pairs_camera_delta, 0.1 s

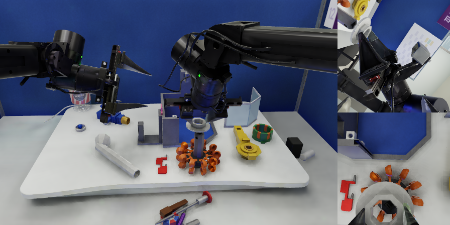R 74 18 647, -6 52 85, 100 0 8, 36. L -55 -50 592, 96 16 24, 15 -99 9, 71. Camera 465, 0 -88 -48

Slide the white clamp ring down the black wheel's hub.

R: position x=+5 y=+7 z=+4 rotation rx=+0.1 ry=+0.8 rz=-1.4 grip=-36 | L: position x=+0 y=+0 z=+0 rotation rx=+0.0 ry=+0.0 rz=+0.1 grip=-1
